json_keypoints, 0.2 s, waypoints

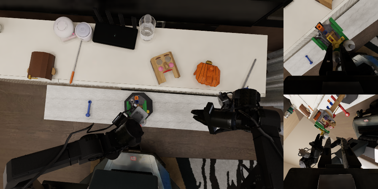R 356 -229 222, 2 75 -66, -70 -46 -55, 21. L 329 -11 208, 43 -30 -85, -60 -80 -3, 17. Camera 384 -34 870, 5 1 -100, 8 -100 -1
{"right": {"points": [352.8, -319.0, 301.8, 370.1, -219.6, 233.6, 341.5, -238.3, 211.4]}, "left": {"points": [277.0, 24.3, 310.3, 318.0, -26.2, 207.7, 340.3, 3.3, 208.7]}}

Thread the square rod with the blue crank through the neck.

{"right": {"points": [367.0, -331.4, 285.4, 386.8, -237.4, 210.7, 359.8, -257.7, 188.8]}, "left": {"points": [272.0, 27.7, 321.2, 312.1, -23.1, 218.5, 334.1, 5.8, 219.2]}}
